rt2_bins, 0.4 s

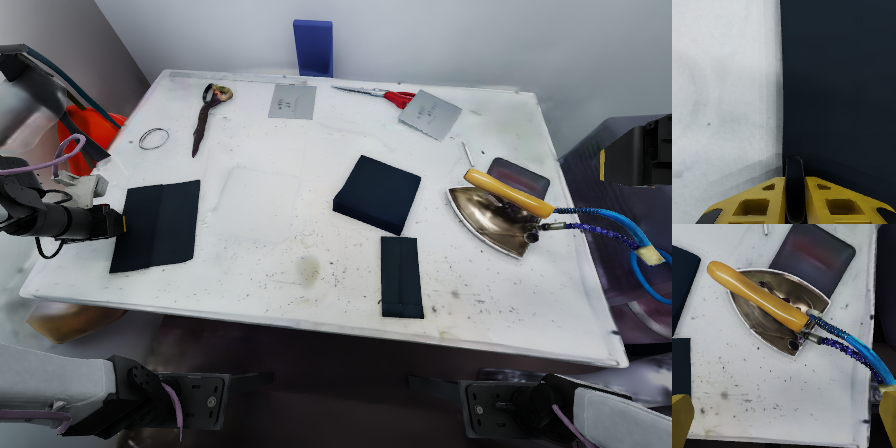R 273 -355 299, 44 -1 -90, -2 -100 1, 94. L 318 509 27, 39 7 -92, 18 -98 1, 10. Camera 63 12 552, 46 2 -89, 2 -100 -1

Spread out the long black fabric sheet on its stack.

0 128 128 128 128 128 128 0 128 123 139 128 129 129 233
